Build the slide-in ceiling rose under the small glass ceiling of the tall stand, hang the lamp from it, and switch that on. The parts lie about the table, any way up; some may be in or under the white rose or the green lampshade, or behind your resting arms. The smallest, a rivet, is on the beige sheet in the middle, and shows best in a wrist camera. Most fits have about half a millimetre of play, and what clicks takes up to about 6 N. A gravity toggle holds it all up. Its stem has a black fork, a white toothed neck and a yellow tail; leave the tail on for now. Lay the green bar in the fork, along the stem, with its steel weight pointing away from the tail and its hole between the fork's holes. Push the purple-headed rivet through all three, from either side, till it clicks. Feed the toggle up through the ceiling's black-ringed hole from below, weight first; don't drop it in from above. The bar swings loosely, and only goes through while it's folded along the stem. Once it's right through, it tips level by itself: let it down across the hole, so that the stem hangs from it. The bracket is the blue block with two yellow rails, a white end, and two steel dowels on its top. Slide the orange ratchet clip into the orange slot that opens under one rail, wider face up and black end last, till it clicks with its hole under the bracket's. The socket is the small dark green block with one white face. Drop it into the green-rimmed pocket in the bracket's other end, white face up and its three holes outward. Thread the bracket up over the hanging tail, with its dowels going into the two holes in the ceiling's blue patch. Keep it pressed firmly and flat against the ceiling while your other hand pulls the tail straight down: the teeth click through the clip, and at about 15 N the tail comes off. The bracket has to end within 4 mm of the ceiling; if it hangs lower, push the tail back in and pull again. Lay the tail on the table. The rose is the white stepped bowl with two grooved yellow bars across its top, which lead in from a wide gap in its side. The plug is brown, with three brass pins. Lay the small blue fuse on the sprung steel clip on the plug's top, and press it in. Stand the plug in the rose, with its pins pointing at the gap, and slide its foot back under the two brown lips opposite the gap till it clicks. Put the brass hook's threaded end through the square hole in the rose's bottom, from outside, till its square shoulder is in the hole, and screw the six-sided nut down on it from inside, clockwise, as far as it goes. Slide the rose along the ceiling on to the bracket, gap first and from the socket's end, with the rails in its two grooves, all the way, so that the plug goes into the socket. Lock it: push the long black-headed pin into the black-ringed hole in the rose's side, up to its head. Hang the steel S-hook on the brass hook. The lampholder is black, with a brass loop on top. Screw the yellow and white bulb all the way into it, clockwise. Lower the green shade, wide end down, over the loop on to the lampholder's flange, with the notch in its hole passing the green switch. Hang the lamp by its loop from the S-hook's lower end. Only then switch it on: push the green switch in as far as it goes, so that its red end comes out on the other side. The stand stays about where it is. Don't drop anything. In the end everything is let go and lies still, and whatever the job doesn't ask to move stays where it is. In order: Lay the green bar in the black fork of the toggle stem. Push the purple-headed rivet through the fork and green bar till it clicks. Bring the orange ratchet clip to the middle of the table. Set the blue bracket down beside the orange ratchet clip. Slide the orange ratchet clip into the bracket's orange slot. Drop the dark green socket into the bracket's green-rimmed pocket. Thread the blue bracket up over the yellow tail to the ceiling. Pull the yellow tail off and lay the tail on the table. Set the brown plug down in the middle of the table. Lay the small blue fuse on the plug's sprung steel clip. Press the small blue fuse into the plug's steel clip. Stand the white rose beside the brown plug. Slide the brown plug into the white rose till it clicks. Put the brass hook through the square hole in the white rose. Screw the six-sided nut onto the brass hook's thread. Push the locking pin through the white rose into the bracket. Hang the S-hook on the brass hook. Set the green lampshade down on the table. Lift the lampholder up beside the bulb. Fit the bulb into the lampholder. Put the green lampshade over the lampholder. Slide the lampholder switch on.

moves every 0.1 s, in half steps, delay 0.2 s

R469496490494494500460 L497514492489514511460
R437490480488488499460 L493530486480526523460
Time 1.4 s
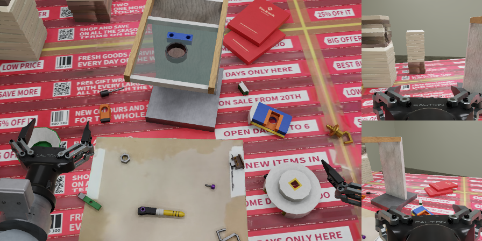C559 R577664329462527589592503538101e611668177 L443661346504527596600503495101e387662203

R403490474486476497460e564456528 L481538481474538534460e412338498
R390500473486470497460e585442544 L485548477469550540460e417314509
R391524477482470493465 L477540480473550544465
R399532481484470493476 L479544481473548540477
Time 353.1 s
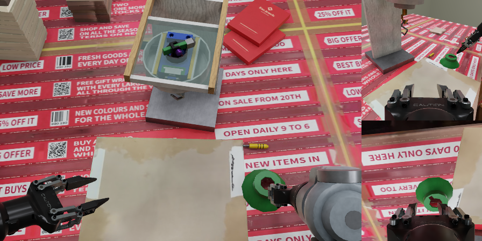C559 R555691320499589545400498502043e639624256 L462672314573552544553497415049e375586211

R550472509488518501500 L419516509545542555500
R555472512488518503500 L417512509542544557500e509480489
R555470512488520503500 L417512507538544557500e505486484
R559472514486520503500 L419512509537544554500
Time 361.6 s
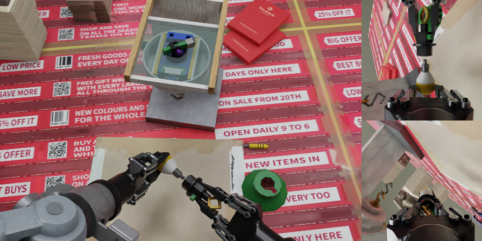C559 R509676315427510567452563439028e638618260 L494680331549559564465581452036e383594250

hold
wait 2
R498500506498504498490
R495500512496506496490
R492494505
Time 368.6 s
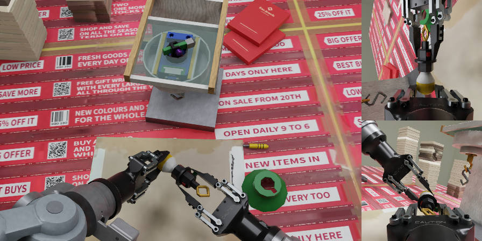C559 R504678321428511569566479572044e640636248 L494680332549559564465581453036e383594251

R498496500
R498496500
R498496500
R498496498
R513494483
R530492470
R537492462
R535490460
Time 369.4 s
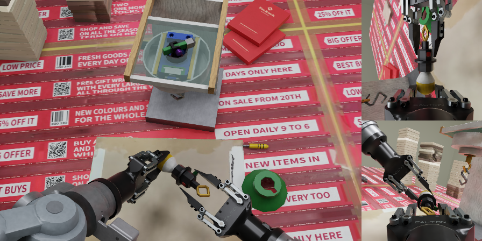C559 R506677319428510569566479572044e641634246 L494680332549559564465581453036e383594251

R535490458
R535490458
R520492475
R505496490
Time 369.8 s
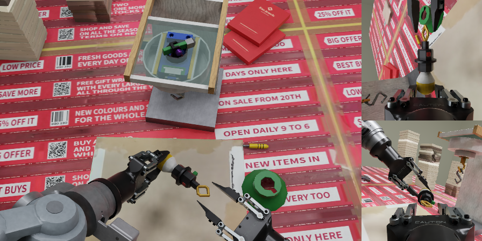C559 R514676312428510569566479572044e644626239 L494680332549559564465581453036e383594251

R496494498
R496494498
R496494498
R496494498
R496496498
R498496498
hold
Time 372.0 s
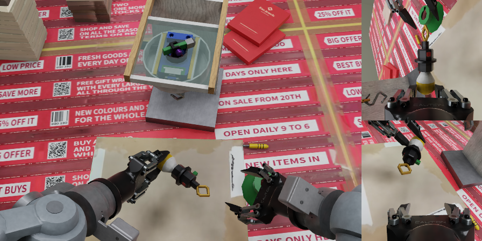C559 R531690321452575545549480585072e644618243 L493680332549559564465581453036e383594251

R585508526474496494500
R591512520472494494500
R581512519480496495500
R561512512486496495500
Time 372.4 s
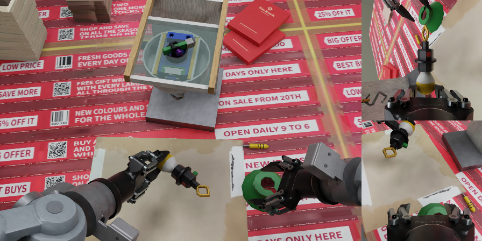C559 R542692322452583528544494590072e645612243 L493680332549559564465581453036e383594251

R530506504492498497500
R511502509
hold
hold
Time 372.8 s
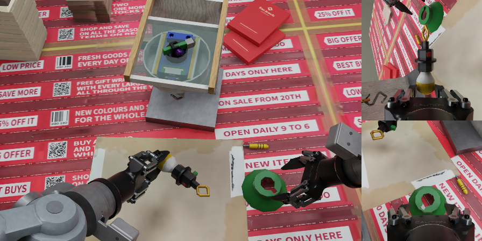C559 R552694323454587520541501591072e645610243 L493680332549559564465581453036e383594251

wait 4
R492516505
R481534511
R480540507
R484534503
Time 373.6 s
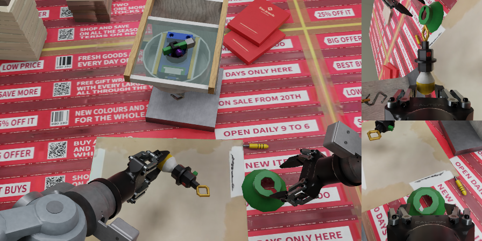C559 R550697325454586521542501591072e644610245 L493680332549559564465581453036e383594251

R490524501
R494516502
R498508502
R498504500
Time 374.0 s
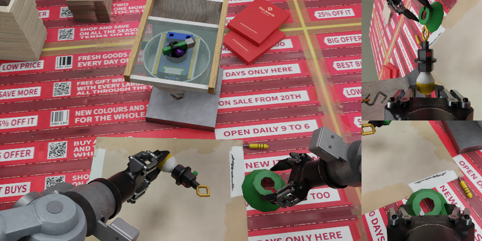C559 R548701326454587520542501591072e643611249 L493680332549559564465581453036e383594251

hold
hold
R500502498502500500471
R500502498502500500471
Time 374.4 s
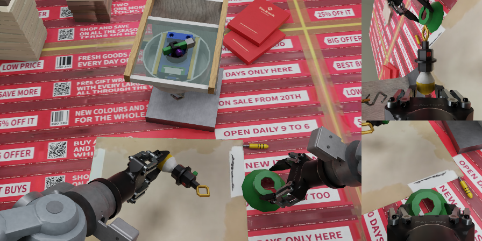C559 R548702326454587520542501591072e642611250 L493680332549559564465581453036e383594251

R498502496500500500478
R502504496498500500486
R502504496498500500485
R502504496498500500486
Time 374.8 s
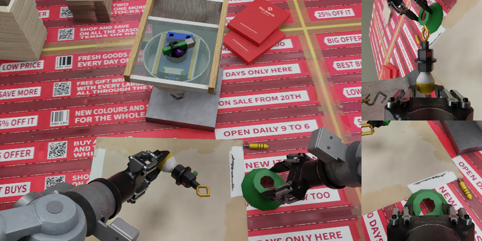C559 R547702327454586521542500591058e643611250 L493680332549559564465581453036e383594251

R502504496
R502504496
R502504496
R502504496
R502504496
R502504496
R502504496
R500504496
R500504496
R502484496
R502466496
R496446500500498498490 L502500498
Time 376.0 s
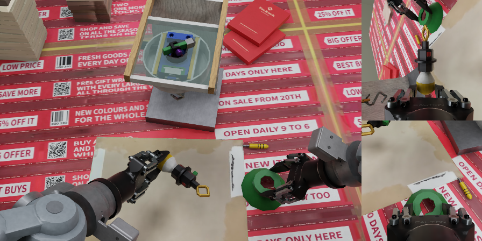C559 R548702326454586520542501591058e643610250 L493680332549559564465581453036e383594251

R490434503500494498490 L504500498498500496490
R488414499496488494490 L510502497495502490490
R490398497493486490490 L514504497493502488490
R492374501489484487490e440332536 L518504497489502483490
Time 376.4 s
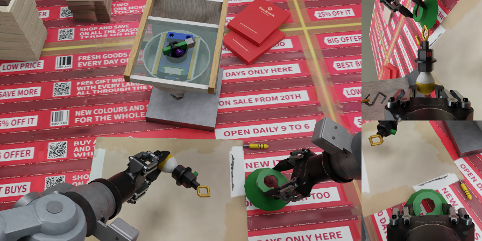C559 R547693323455588515540504592058e641603250 L494680331551558563467581452036e383594250

R492364505485482487490 L522504495487502481490
R486364507481480491490 L524504498483502477490
R478368505476478496490e411392538 L532506494480504471490
R467380508473474512490e417420541 L538508494472506466490
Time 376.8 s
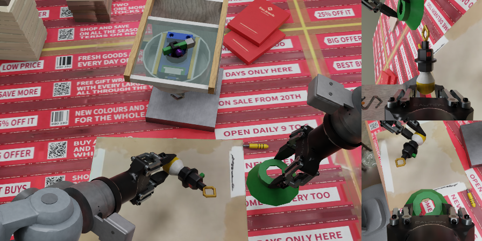C559 R544671319461592496528516595058e630576258 L498681330559557557476580445036e382597250

R465390510472474524490 L545512493464508462490
R465428512487472541490 L553512493459510459490
R459454509502470556490 L555516494453510459490
R468484498521458551490 L552514495452510463490
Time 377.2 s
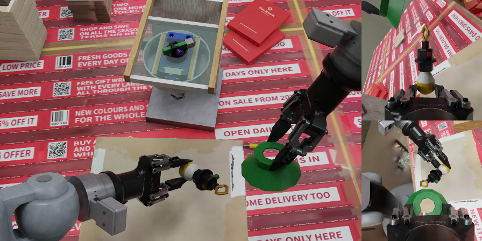C559 R538648318454583470505536593058e617564266 L507682327576551540492569428036e383603254

R472500496541450543490 L548514497454512467490e531550548
R474506492552442527490 L544512497460512473490e531548544
R479514489553438513490 L538510500465510480490
R479512489552440503490 L532506500471510484490
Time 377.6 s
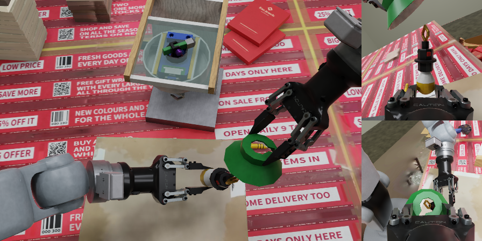C559 R532647318440573466460510591058e621572269 L519686324592537515500537407036e390611264

R483512489548444499490 L528506498473510486490
R487506489536458498490 L522506501481506489490
R489500491526468498490 L518504501486504493490
R492498495514484499490e490482495 L508500501494502496490
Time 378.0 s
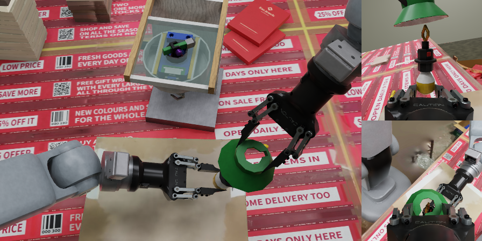C559 R530651317453583471429483569058e620571270 L525687323596529502496519402036e395617271

R490492497506494500490e492484495 L504498500
R496494500 L502498500
R494494500
R494494500
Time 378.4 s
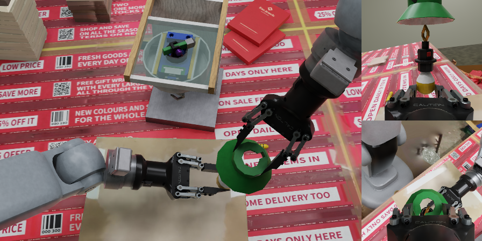C559 R530651316455585473425481563058e619569270 L526687323596528500495516401036e397619272

R494494500
R496494500
R496494500
R498496498
R498498498
hold
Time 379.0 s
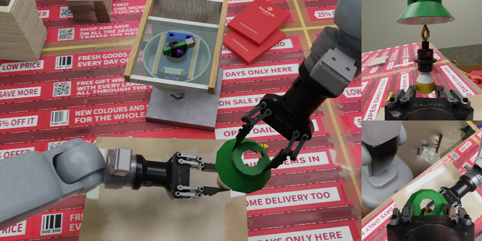C559 R529651316455585473424480562058e619569270 L526687323596528500496517401036e397619272

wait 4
R500514504502496502490
R499532508504494502490
R500540506
R500538502
R498534502
R496532502e487496511
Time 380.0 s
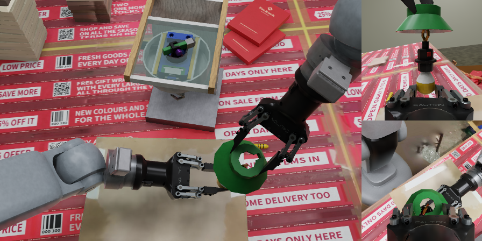C559 R529656318455585474423478560058e618571271 L526687323596528500496517401036e397619272

R498524502e487492509
R502516502
R500506502
hold
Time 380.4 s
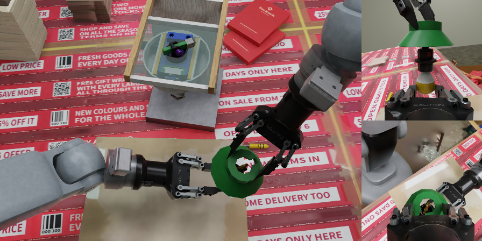C559 R528661318455585473423478560058e617571273 L526687323596528500496517401036e397619272

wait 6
R500506502502498500490
R500512502502496498490
R498516500
R496516502
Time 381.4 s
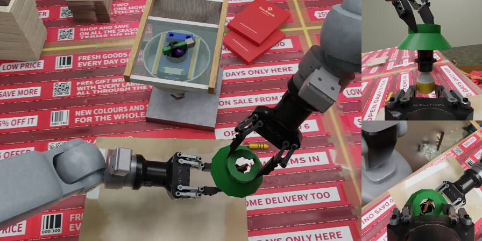C559 R528663318456586473422478559058e616571274 L526687323596528500496517401036e397619272

R498516502
R498516502
R496522502
R496528504
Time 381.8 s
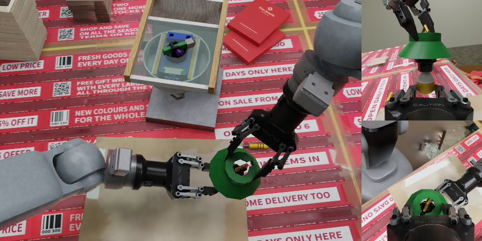C559 R528666319456586473422478558058e615572275 L526687323596528500496517401036e397619272

R498522502
R498514500
R498504500
Re506508498
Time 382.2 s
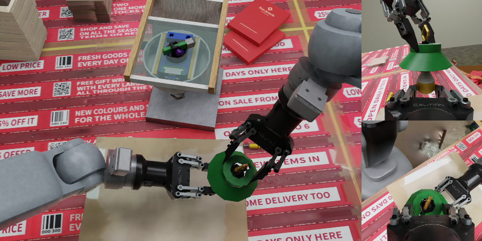C559 R527670319456586473422478558058e615573277 L526687323596528500496517401036e397619272

Re508508499
hold
hold
hold
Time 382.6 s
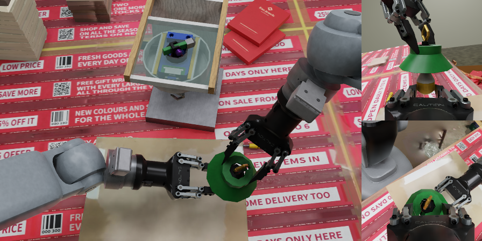C559 R527670319456586473422478558058e615574277 L526687323596528500496517401036e397619272

R500504502
R500510502
R498510502
R498508502
R498508502
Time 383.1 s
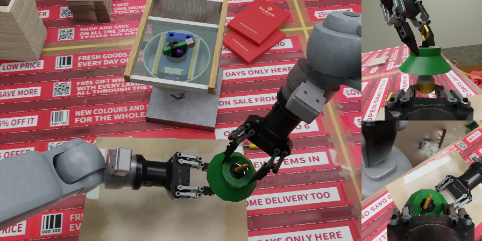C559 R527672320456586473422478558058e615575278 L526687323596528500496517401036e397619272

R500508502
R500512502
R500516502
R500518502
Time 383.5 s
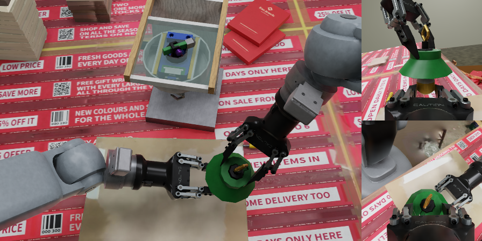C559 R526673320456586473422478558058e614575278 L526687323596528501496516401036e397619272

R498518502
R500512502e504514504
R500504500e506512502
hold
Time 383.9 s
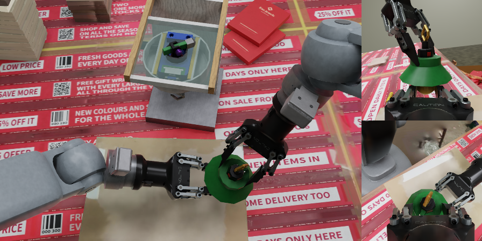C559 R526676320456586473421478558058e614576279 L526687323596528500496517401036e397619272

hold
hold
R500500500500502498519
R500500500500502498519
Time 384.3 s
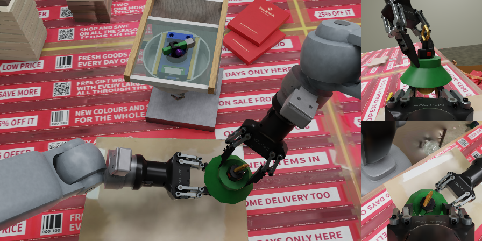C559 R526676320456586473422478558058e615577280 L526687323596528500496517401036e397619272

R500500500500500500515
hold
R506486502
R512474507
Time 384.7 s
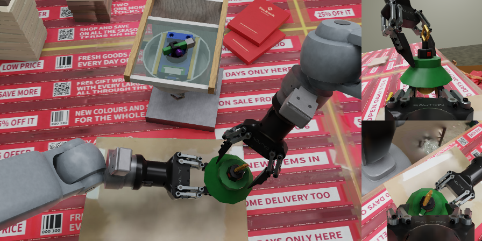C559 R526676321457586474422479559075e615577279 L526687323596528500496517401036e397619272

R515466513
R515464513
R507478508
R500490504
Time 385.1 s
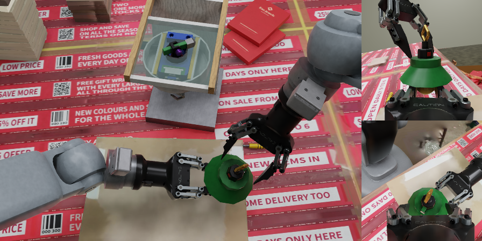C559 R529671322457586473422479559075e615576278 L526687323596528500496517401036e397619272

hold
hold
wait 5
R504490502500500500460 L490486499
R510480507500500500460 L478470501
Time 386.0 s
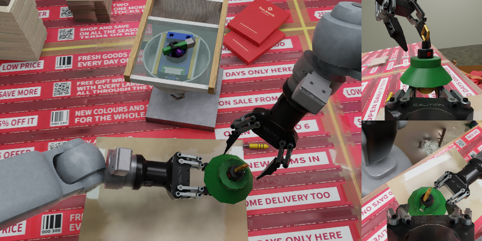C559 R529670323457586474422479559075e616576277 L526687323596528500496517401036e396618272

R502484528498510506460 L443470516498488500490
R491492548495522510460 L416478529498478498490
R482504565489532515466 L397492537496464498490
R473508574485538519480 L395496537496458496490e438512406
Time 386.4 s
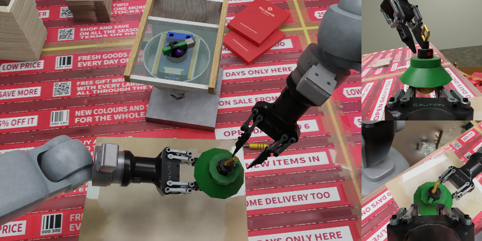C559 R529667326452584475427477564021e616577278 L515682326596527507503516401036e390616264

R472512586481542521500 L410506530494454494490e446520408
R470512590478542523500 L426510531497452492490
R470514592476540523500 L454514531497454488490
R470514590474540524500e486570537 L469520538497452488490
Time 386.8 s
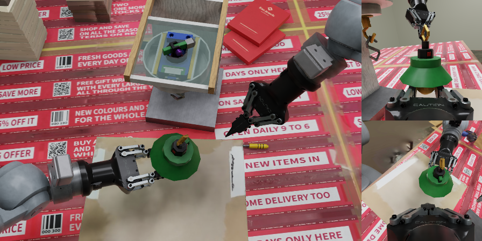C559 R523667340435573479448477582000e614583283 L498682334591524535532513406036e380618250

R470514590474538526500e484578535 L489528553497452488490
R470514590472536526500 L501528570499454486490
R475516581475530522500 L517526581499462486490
R477512571477526521500 L516524589501466488490e543566551
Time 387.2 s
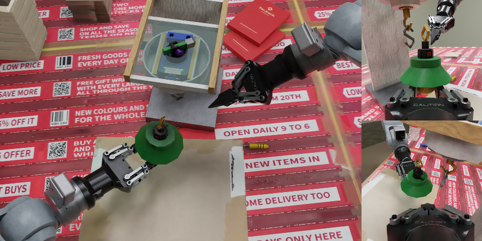C559 R514669359416553489480489597000e610596290 L491686347572516568568507427036e381624248

R489512549483518515500 L509514575503476492490e534556534
R494510534489510509500 L506512555500484496490
R499504518496504504500 L500504532500492498490
R499504508 L501504510
